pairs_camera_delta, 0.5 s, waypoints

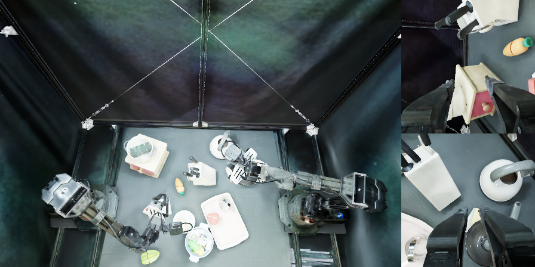R 122 125 1095, -48 -5 88, 59 -75 28, 13. L -140 251 1045, 33 -63 71, 2 75 66, 40. Camera 1227, 2 -44 -90

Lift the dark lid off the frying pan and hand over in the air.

R: position x=+28 y=+7 z=+15 rotation rx=-2.0 ry=+1.4 rz=-11.5 grip=+21 | L: position x=+0 y=+0 z=-2 rotation rx=-0.2 ry=+0.5 rz=+0.1 grip=-1
